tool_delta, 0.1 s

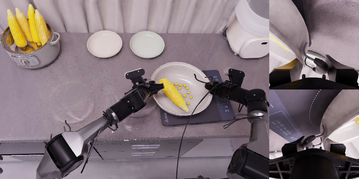R 364 725 416, -27 72 64, -94 -34 -1, 48. L 74 719 409, 27 71 65, -91 40 -6, 46. Camera 847, 2 88 48, 100 -2 0

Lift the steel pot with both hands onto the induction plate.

R486489496492495502457 L479465490507487507455
